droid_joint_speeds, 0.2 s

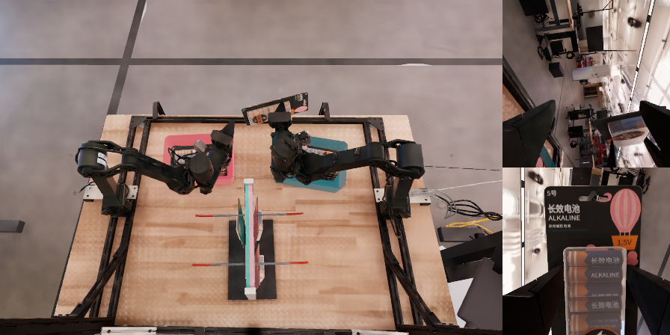R joints -7 108 67 42 86 78, 222 -81 275, 100 -5 0, -1 -17 -99, 56. L joints 7 104 44 61 -62 -80, 195 74 216, 93 -37 2, -7 -11 99, 79. Camera -312 -7 1026, 42 2 -91, 1 -100 -1

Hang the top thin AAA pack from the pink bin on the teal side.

[0.11, -0.21, -0.25, -0.05, -0.02, -0.10, 0.81, 0.05, -0.24, -0.15, -0.35, 0.26, 0.14, 0.00]
